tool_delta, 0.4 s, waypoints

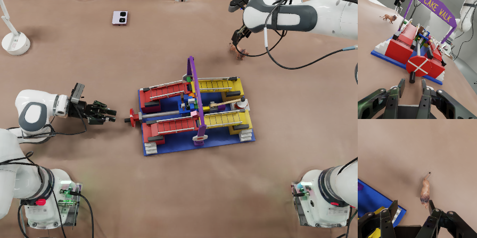R 261 873 695, -13 99 5, 75 6 65, 68. L -285 966 377, 93 35 -8, 12 -52 -85, 38. Camera 1027, -1 94 35, 100 1 0

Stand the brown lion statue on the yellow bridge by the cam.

R497531515492487513500 L500500500500500500499
